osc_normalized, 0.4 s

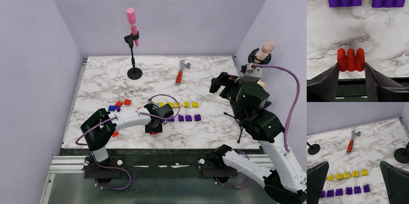R 242 -251 403, 99 -4 -15, -7 -98 -18, 87. L 165 36 47, 27 -1 -96, 0 -100 1, 40. Camera -174 46 947, 51 -1 -86, -1 -100 0

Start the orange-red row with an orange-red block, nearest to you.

[0.000, 0.000, 0.000, 0.000, 0.000, 0.000, -1.00, 0.001, 0.000, -0.065, -0.005, -0.003, 0.000, 0.42]
